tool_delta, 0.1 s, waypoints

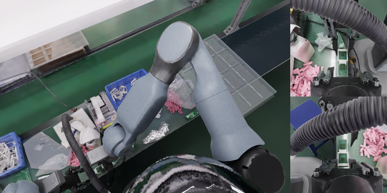R -196 856 66, -36 91 -22, -52 0 85, 27. L -236 853 42, 43 86 26, 52 0 -85, 42. Camera 918, 0 90 44, 100 0 0

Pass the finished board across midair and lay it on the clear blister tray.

R499500500500500500473 L496498463500500500501
